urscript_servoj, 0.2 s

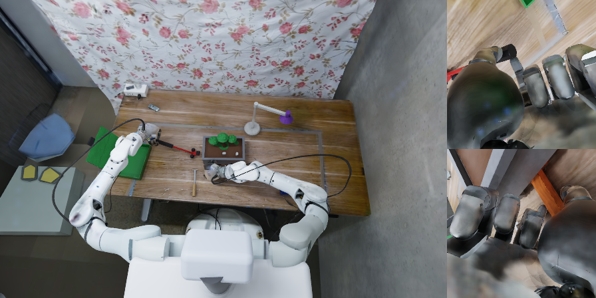R joints -6 -40 -79 -104 -88 30 14, 475 59 17, 35 -5 -94, -6 -100 3, 30, tips 30 -138 245, 30 -178 244, 29 -143 144, 51 -139 138, 63 -148 117. L joints 29 72 37 -96 28 0 -32, 602 371 123, -2 5 -100, 100 4 -2, 16, tips -41 155 227, -40 183 227, -14 157 133, 6 159 130, 24 168 117. Camera -83 -30 1392, 45 3 -89, 4 -100 -1
servoj([-0.1003, -0.6917, -1.3872, -1.8210, -1.5365, 0.5172, 0.2504]) # right
rq_move(174) # right
set_thumb([0.030, -0.138, 0.245]) # right
set_index([0.030, -0.178, 0.244]) # right
set_middle([0.029, -0.143, 0.144]) # right
set_ring([0.051, -0.139, 0.138]) # right
set_little([0.063, -0.148, 0.117]) # right
servoj([0.5079, 1.2623, 0.6392, -1.6710, 0.4845, -0.0045, -0.5566]) # left
rq_move(210) # left
set_thumb([-0.041, 0.155, 0.227]) # left
set_index([-0.040, 0.183, 0.227]) # left
set_middle([-0.014, 0.157, 0.133]) # left
set_ring([0.006, 0.159, 0.130]) # left
set_little([0.024, 0.168, 0.117]) # left

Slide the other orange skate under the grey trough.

rq_move(168) # right
set_little([0.063, -0.149, 0.117]) # right
servoj([0.5053, 1.2590, 0.6320, -1.6665, 0.4784, -0.0140, -0.5488]) # left
rq_move(255) # left
